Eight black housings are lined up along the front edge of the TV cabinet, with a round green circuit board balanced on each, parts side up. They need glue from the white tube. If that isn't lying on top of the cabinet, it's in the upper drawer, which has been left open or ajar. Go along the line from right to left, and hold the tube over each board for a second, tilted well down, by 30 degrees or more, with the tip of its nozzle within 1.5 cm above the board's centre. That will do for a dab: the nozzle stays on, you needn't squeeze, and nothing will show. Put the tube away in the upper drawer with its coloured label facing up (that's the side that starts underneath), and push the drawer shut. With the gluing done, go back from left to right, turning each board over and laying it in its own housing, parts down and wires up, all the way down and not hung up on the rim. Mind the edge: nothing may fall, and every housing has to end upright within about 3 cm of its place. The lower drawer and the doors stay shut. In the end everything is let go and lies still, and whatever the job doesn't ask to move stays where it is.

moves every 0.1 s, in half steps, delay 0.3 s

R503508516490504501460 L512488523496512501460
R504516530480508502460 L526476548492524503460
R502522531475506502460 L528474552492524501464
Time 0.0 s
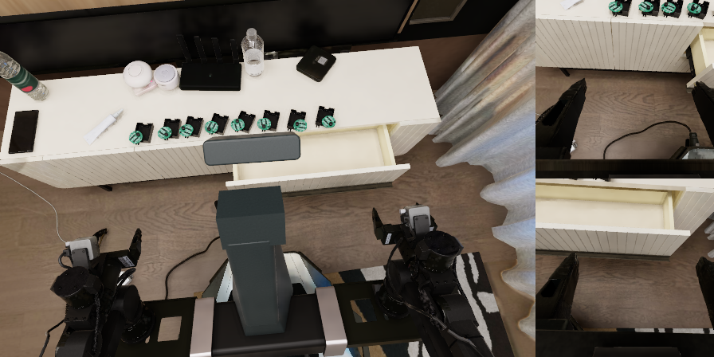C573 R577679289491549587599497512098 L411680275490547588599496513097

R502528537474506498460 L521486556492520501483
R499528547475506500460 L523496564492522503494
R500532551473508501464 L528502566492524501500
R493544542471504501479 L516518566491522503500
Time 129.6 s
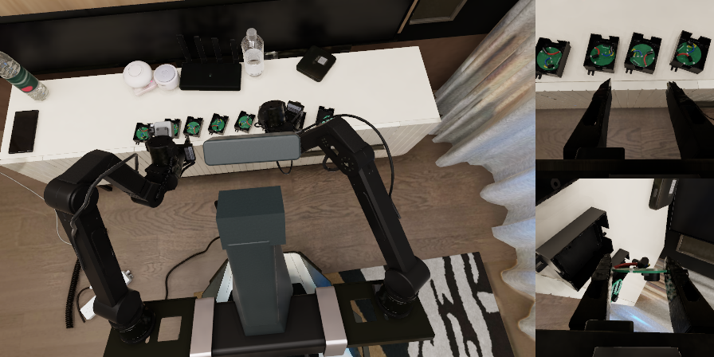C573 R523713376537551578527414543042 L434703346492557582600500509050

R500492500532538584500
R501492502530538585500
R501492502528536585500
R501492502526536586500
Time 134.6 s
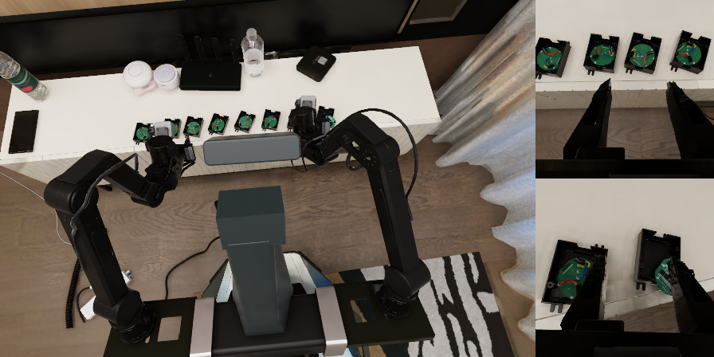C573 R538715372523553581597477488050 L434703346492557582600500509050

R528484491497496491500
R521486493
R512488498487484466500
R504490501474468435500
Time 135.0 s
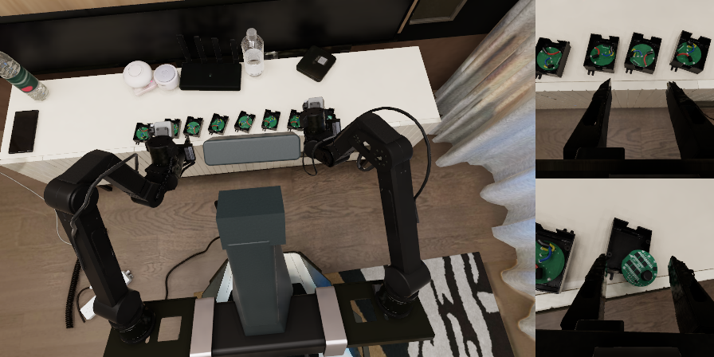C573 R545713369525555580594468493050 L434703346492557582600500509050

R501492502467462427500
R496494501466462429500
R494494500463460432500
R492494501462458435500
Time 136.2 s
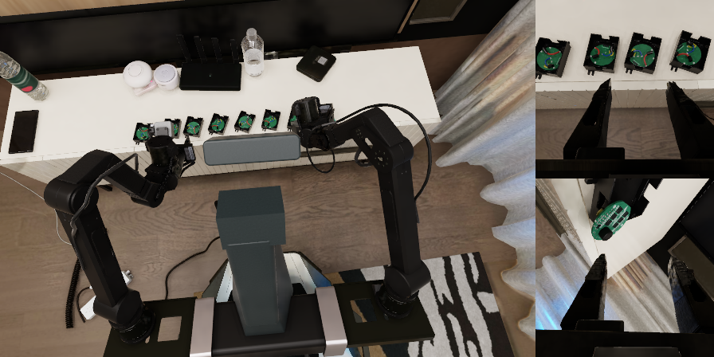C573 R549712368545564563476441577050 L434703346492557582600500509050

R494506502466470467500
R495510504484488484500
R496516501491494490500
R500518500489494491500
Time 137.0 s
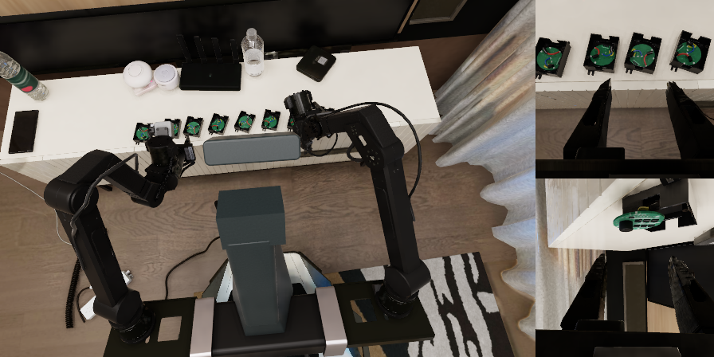C573 R549714369552567552432496573050 L434703346492557582600500509050

hold
hold
R506516504
R509532508
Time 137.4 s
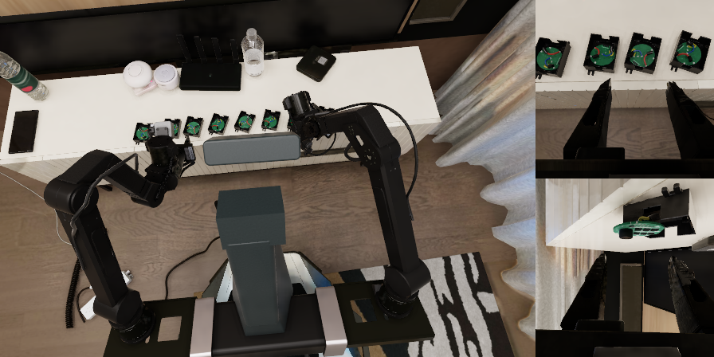C573 R549716369553567551431499572050 L434703346492557582600500509050

R511542509
R510544505
R509536503
R507528502
R503516501
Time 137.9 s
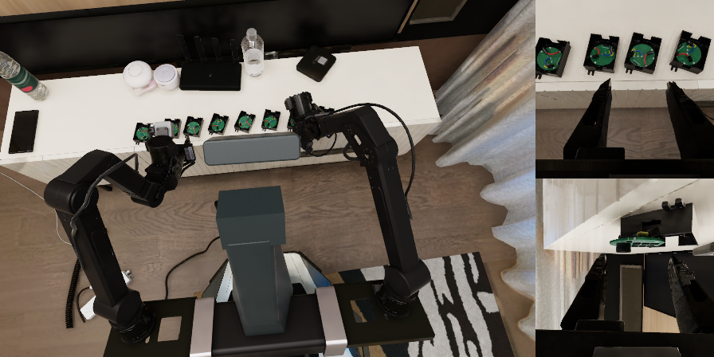C573 R550720371553567552431499572050 L434703346492557582600500509050

R500508500
R500502500500498500485
R500500500500498500485
R500498500500500500492
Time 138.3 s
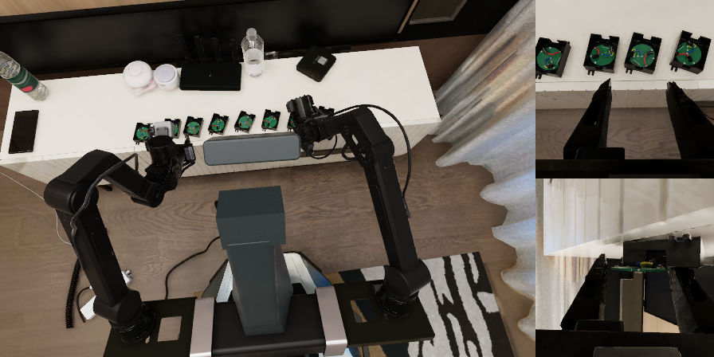C573 R551725371554567551431500572050 L434703346492557582600500509050

R500498500500500500494
R500498500500500500494
R500498500500500500494
R500482500500500500504
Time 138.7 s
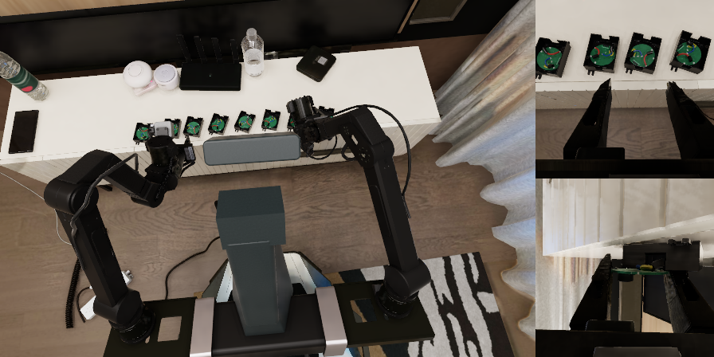C573 R551725371554567552430500572041 L434703346492557582600500509050

R500464500
R494452513515502508500
R488446527532506513500
R487452530539506515500
R483466525537504515500
R484472522537506515500
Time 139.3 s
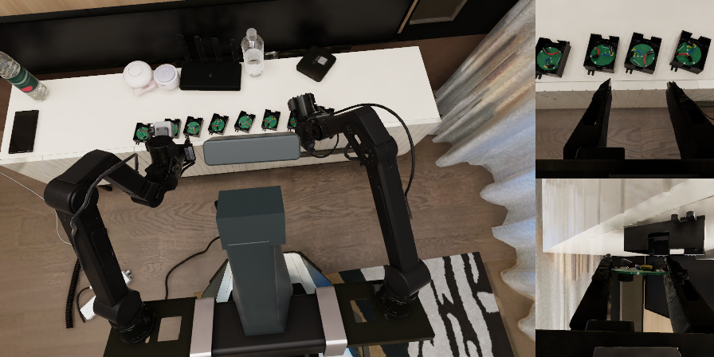C573 R551720372553565554432496573041 L434703346492557582600500509050

R484472522537506515500
R487484513543520541500
R490498501549534566500
R495504497545538574500
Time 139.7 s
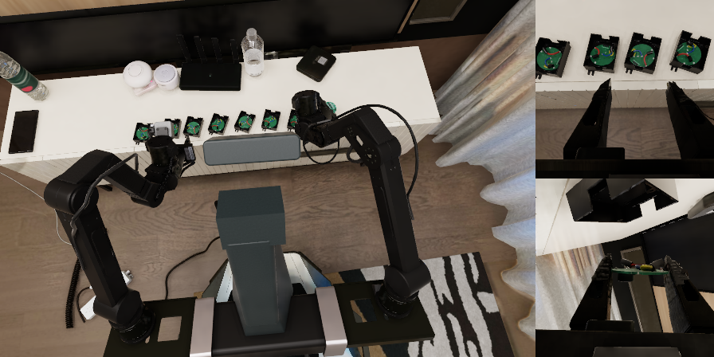C573 R550713378550555567437470571041 L434703346492557582600500509050

R497500499545538574500
R497498499544538576500
R500496500543538579500
R503494501541538579500
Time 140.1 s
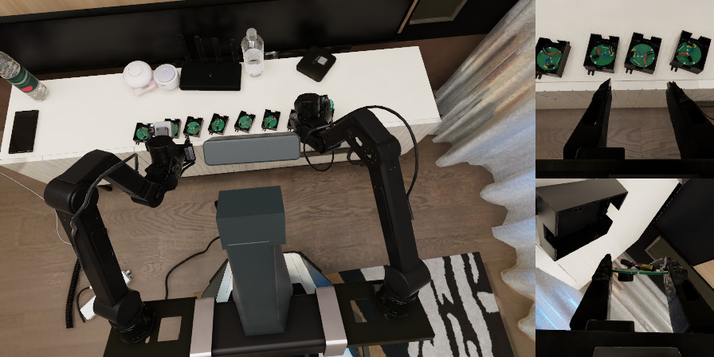C573 R548712379543551574479426564041 L434703346492557582600500509050

R503494501539538580500
R503494501535538581500
R503496501533538582500
R504494501531538582500
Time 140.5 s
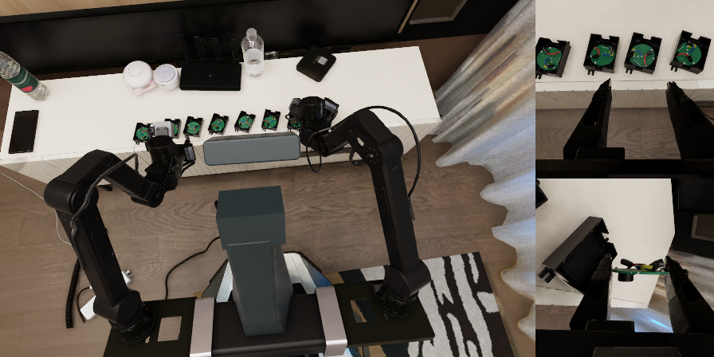C573 R547713379535551579542416535041 L434703346492557582600500509050

R503496501529536583500
R503494501528536584500
R503492501526538586500
R504492501516522549500
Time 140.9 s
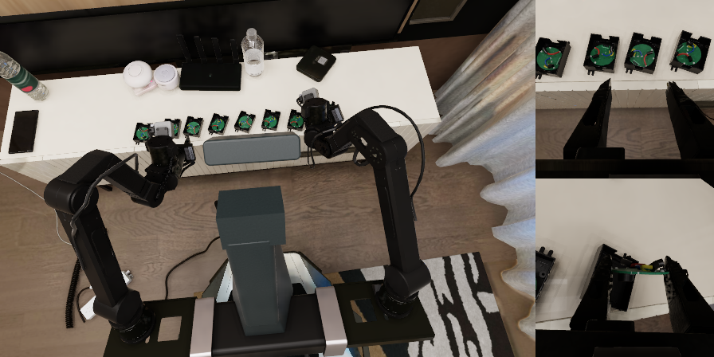C573 R547713379527550582589455499041 L434703346492557582600500509050

R503494501506504511500
R501496502
hold
hold
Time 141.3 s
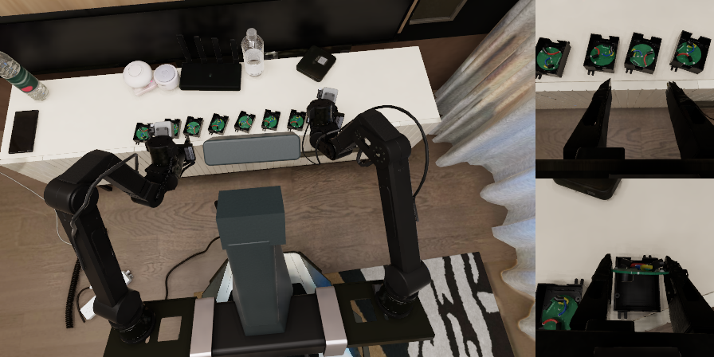C573 R547712379521549585597499476041 L434703346492557582600500509050

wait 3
R505508509
R507520515
R510532518
R509540514
R507540508497502499500
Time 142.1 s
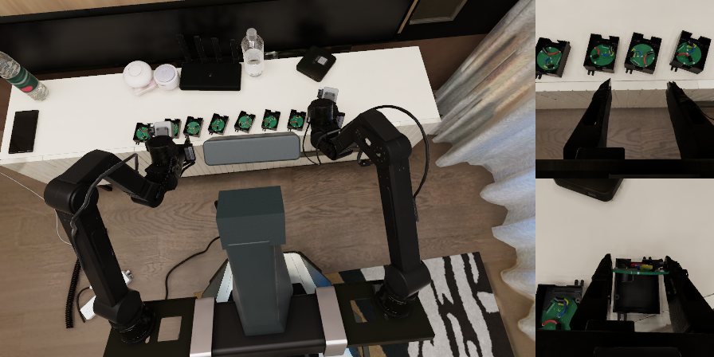C573 R547712380520549585597500477041 L434703346492557582600500509050

R503534503
R500528500
R500526500
R500524500
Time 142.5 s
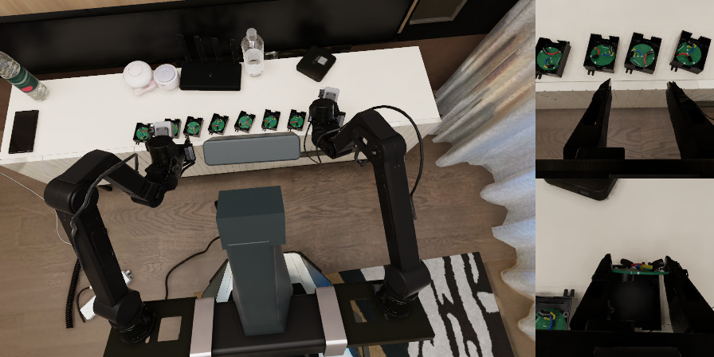C573 R549717382521548585597499477041 L434703346492557582600500509050

R500524500
R499524498
R499520498
R499514498
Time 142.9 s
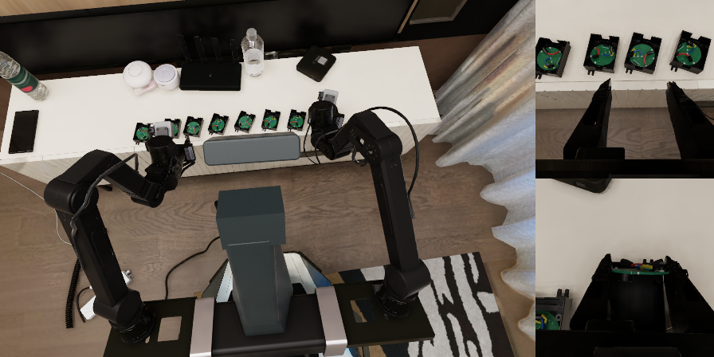C573 R549720383521548585597499476041 L434703346492557582600500509050

R499508498
R500504500500500500514
R500504500500500500508
R499506498
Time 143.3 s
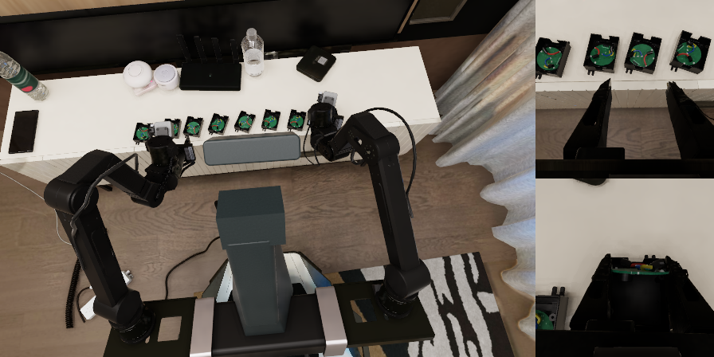C573 R549722383521549585597499476041 L434703346492557582600500509050

R499504498
hold
hold
hold
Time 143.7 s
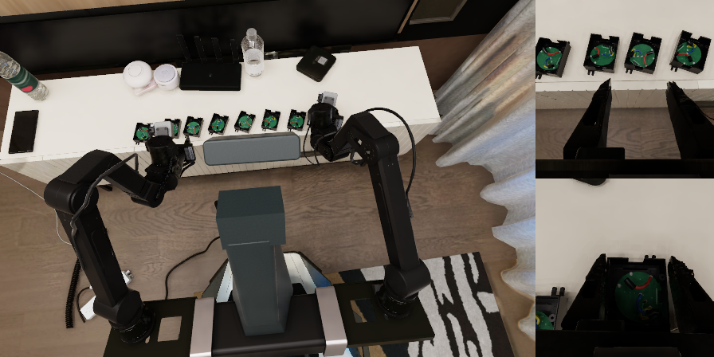C573 R549723383521549585597499476049 L434703346492557582600500509050

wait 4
R500484500
R500468500
R503448484499492503500
R506434468497486503500
R513434449496480501500
R516438440496476501500
